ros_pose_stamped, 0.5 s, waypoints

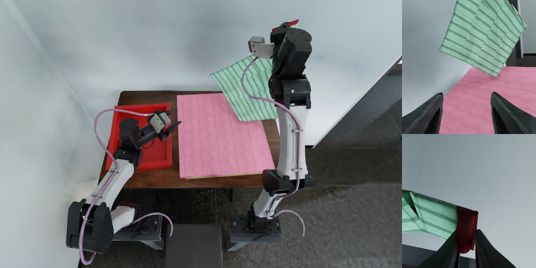R 445 -254 625, 98 -19 5, 3 36 93, 14. L 328 88 328, 63 -77 -2, -74 -60 -30, 48. Camera -169 -3 1009, 53 -1 -85, 1 -100 2
right_pose: {position: {x: 0.4452, y: -0.2538, z: 0.6245}, orientation: {x: 0.443, y: 0.531, z: 0.352, w: 0.632}}
right_gripper: {position: 0.0136}
left_pose: {position: {x: 0.3278, y: 0.0881, z: 0.3285}, orientation: {x: 0.590, y: -0.401, z: 0.672, w: 0.199}}
left_gripper: {position: 0.0478}

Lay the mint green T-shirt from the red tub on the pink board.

right_pose: {position: {x: 0.4452, y: -0.2538, z: 0.6246}, orientation: {x: 0.443, y: 0.531, z: 0.352, w: 0.631}}
right_gripper: {position: 0.0000}
left_pose: {position: {x: 0.5164, y: 0.0037, z: 0.3569}, orientation: {x: 0.498, y: -0.584, z: 0.628, w: 0.123}}
